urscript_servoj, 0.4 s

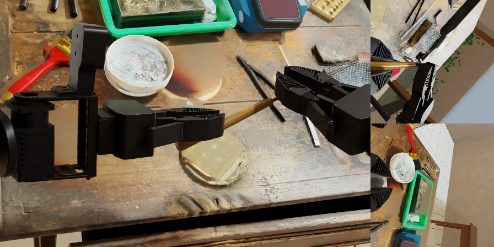R joints 59 -135 -54 -88 -105 7 18, 651 -94 193, 57 73 -38, 78 -63 -4, 14. L joints 76 131 64 -105 130 -5 -11, 571 -11 161, 49 -86 -13, -62 -46 64, 14. Camera 129 51 730, 60 -4 -80, 21 -96 20
servoj([1.0370, -2.3518, -0.9484, -1.5417, -1.8279, 0.1233, 0.3073]) # right
rq_move(216) # right
servoj([1.3226, 2.2947, 1.1223, -1.8363, 2.2725, -0.0942, -0.1835]) # left
rq_move(217) # left

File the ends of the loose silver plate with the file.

rq_move(233) # right
servoj([1.3340, 2.2996, 1.1231, -1.8393, 2.2623, -0.1144, -0.1827]) # left
rq_move(255) # left
